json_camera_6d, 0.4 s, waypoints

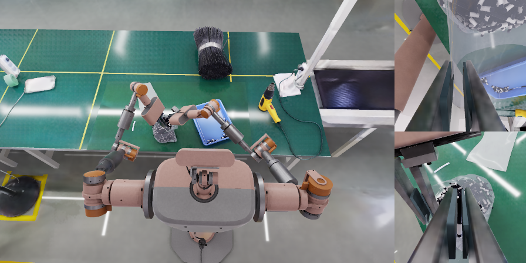R -153 -88 1338, -67 0 75, 60 -60 53, 3. L -195 -38 1364, 41 65 64, 39 -76 52, 8. Camera 1354, -1 -47 -88
{"right": {"position": [-0.153, -0.088, 1.338], "rotation": [-0.448, -0.798, -0.403, 0.596, -0.603, 0.530], "gripper": 0.003}, "left": {"position": [-0.195, -0.038, 1.364], "rotation": [-0.825, -0.039, 0.563, 0.389, -0.762, 0.517], "gripper": 0.008}}

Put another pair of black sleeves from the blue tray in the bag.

{"right": {"position": [-0.156, -0.086, 1.343], "rotation": [-0.441, -0.800, -0.406, 0.595, -0.600, 0.535], "gripper": 0.019}, "left": {"position": [-0.195, -0.038, 1.364], "rotation": [-0.826, -0.039, 0.563, 0.389, -0.762, 0.518], "gripper": 0.003}}
